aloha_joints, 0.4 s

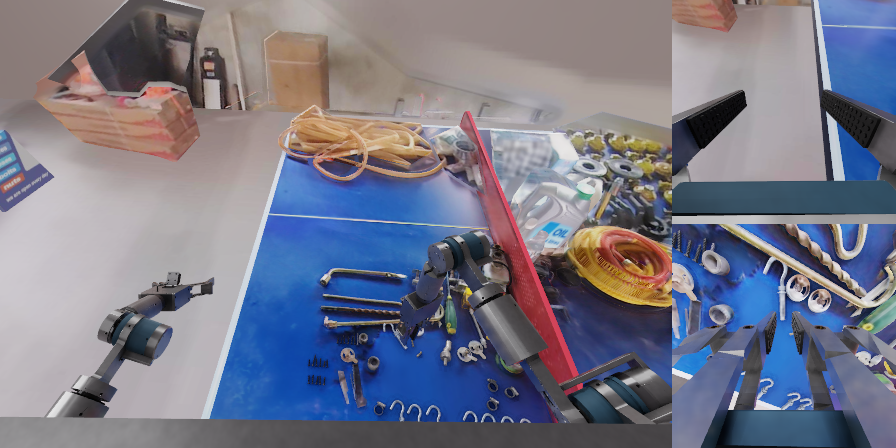R joints 133 -86 -117 -60 21 98 -7, 427 -204 57, 0 -1 -100, 48 -87 0, 21. L joints -81 -90 103 -100 16 46 -20, 570 401 100, 72 2 -69, 2 -100 0, 93. Torso joints 138. Base. Camera 54 3 898, 69 -1 -73, 1 -100 2
[-1.406, -1.567, 1.804, -1.743, 0.287, 0.804, -0.349, 0.99, 2.319, -1.508, -2.049, -1.043, 0.361, 1.712, -0.130, 0.22, 0.138, 0.000, 0.000, 0.000]

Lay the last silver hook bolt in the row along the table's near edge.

[-1.406, -1.567, 1.804, -1.743, 0.287, 0.804, -0.349, 0.99, 2.320, -1.513, -2.053, -1.014, 0.361, 1.685, -0.130, 0.22, 0.138, 0.000, 0.000, 0.000]
